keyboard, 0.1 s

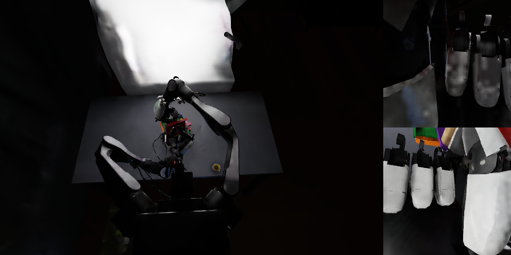R -85 1006 597, 47 71 -52, 86 -50 9, 0, tips 40 86 66, 40 61 72, 24 76 9, 40 74 -4, 55 72 -17. L -71 996 547, -36 27 89, 92 -3 38, 9, tips 33 -88 69, 32 -51 72, 19 -71 12, 33 -72 -1, 47 -71 -13. Camera 1194, 1 88 48, 100 -1 0

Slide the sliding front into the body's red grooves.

L> f11 x9
